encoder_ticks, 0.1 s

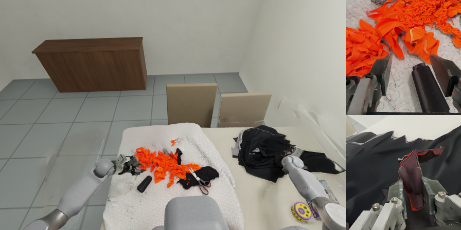R joints -123 -9 69 72 120 -12 27, 565 -770 125, 61 -50 -62, -64 -77 0, 24. L joints 116 11 -77 -108 -67 28 34, 476 250 159, 39 -55 -74, -82 -57 0, 49. Camera -57 47 1202, 69 0 -72, -3 -100 -2
645,1942,2836,2870,3409,1910,2355,24,3373,2172,1170,819,1291,2363,2439,49

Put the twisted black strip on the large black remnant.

582,1893,2824,2772,3459,1939,2310,0,3373,2172,1170,819,1291,2363,2439,50
